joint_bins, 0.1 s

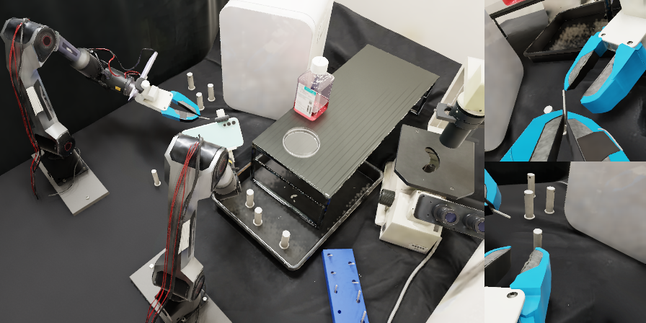R joints 23 110 -35 -37 -54 142, 385 42 56, 58 73 -36, 80 -59 10, 27. L joints 25 99 -34 93 -66 126, 366 108 97, 48 -79 -37, -86 -36 -36, 1. Camera -108 -562 904, 44 44 -79, 71 -71 0

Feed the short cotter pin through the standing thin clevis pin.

130 131 127 133 127 128 51 129 129 127 129 128 124 0
